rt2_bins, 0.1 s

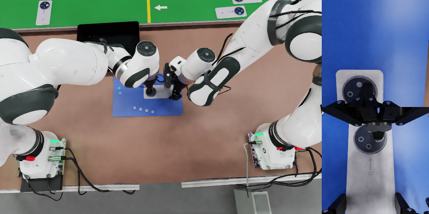R 256 -74 9, 0 34 -94, 100 1 0, 73. L 269 32 21, 0 2 -100, 100 0 0, 1. Camera -158 -8 1029, 31 -1 -95, -4 -100 0

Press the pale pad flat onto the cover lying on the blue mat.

0 128 128 128 128 128 128 85 128 128 131 128 128 128 139
